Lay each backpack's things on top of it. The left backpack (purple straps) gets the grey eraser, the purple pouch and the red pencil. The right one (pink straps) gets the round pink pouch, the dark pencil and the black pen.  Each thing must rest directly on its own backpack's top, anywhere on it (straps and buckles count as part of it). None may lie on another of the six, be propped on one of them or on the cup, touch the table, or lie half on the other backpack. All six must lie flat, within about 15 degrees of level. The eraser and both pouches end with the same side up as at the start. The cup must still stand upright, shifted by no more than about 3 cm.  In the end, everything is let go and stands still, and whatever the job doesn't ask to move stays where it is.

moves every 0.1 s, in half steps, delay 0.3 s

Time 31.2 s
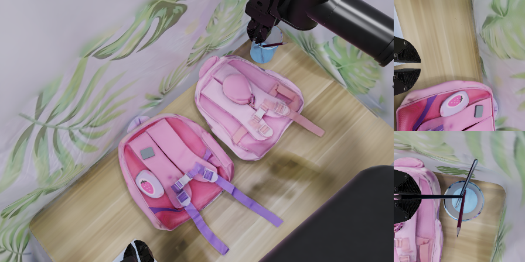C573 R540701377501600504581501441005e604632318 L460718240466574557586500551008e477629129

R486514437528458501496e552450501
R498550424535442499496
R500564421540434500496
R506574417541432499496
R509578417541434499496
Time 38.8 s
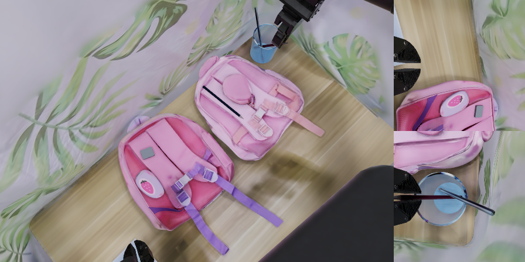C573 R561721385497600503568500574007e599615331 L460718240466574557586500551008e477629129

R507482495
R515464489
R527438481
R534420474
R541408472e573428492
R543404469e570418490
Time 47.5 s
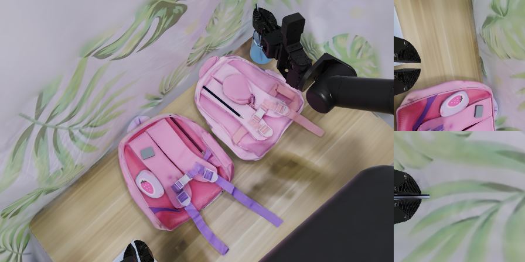C573 R544709407467524591594500535005e609640305 L460718240466574557586500551008e477629129

R490416499
R486440488498496499496e529460509
R484498467487490491496
R483530459478486483496
R476562445464478474496
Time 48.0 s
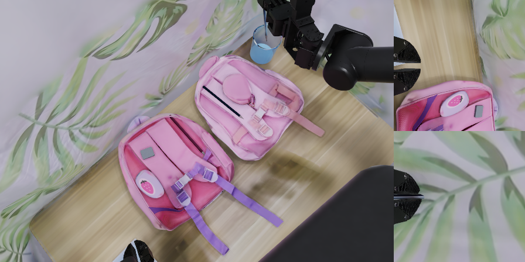C573 R543686409466524591594500535005e622624312 L460718240466574557586500551008e477629129

R472574438455472469496
R473576439454470468496
R474574445454468468496
R477580448452468466496
R476578455455472466496
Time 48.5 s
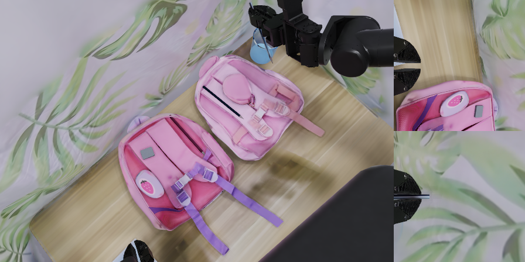C573 R538700396460556572585495552005e624615317 L460718240466574557586500551008e477629129

R472580457460476473496
R469580460466480478496
R480574472482490487496
R482566479
R495552488
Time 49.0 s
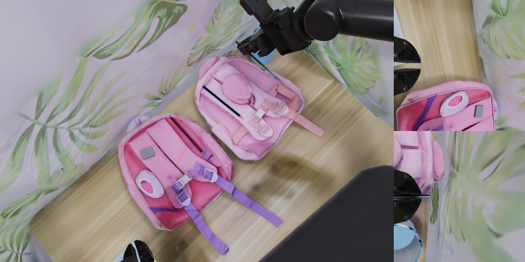C573 R532722380467589532567499574005e613619322 L460718240466574557586500551008e477629129

R501538490
R503516500
R503506500
Re501508493
Re501508493
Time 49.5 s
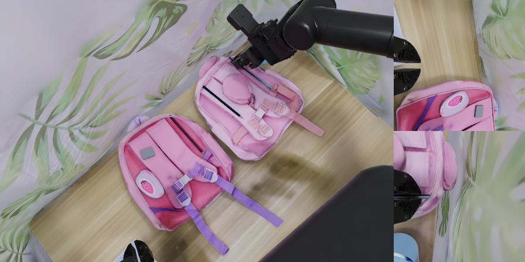C573 R530735377470592526565500576005e604626322 L460718240466574557586500551008e477629129

hold
hold
R500500500500500500518
R502500501500500500518
R502500501500500500515
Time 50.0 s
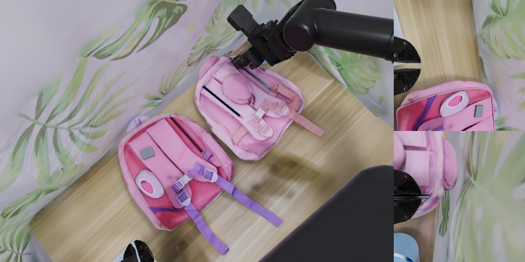C573 R530735377470592526565500576005e604627321 L460718240466574557586500551008e477629129

R502502501500500500507
R503484500
R501464498
R512442492509502508500
R521434482517502517500
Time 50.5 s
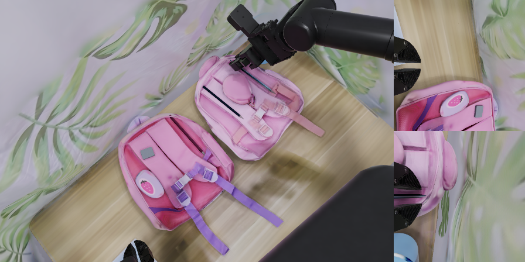C573 R530735377469592526565500576021e605626321 L460718240466574557586500551008e477629129

R548436454521502524500
R560436438524502527500
R566454430521500521500
R558470431515500519500
R546484447508500509500
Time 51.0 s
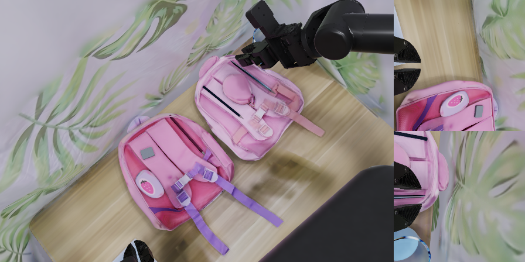C573 R534719373457581540567500574022e621616319 L460718240466574557586500551008e477629129

R540498458
R518498479
R507500492
hold
hold
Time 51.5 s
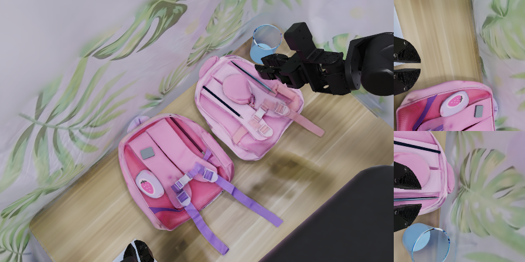C573 R545712362449572548568500573022e631600318 L460718240466574557586500551008e477629129

hold
hold
hold
hold
hold
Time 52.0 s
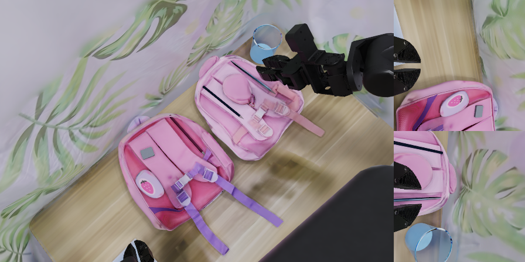C573 R545712361449572547568500574022e631599318 L460718240466574557586500551008e477629129

hold
hold
hold
hold
hold
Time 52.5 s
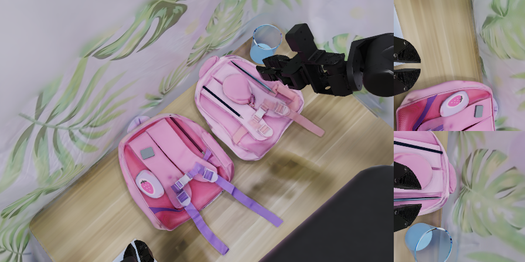C573 R545712361449572547568500573022e631599318 L460718240466574557586500551008e477629129

hold
hold
hold
hold
hold
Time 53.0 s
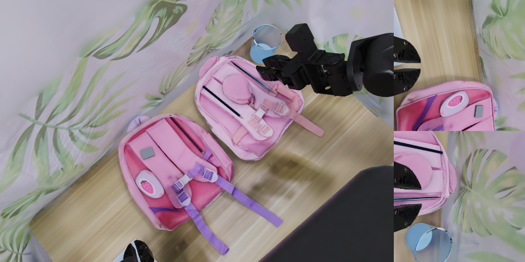C573 R545712361449572547568500573022e631599318 L460718240466574557586500551008e477629129

done
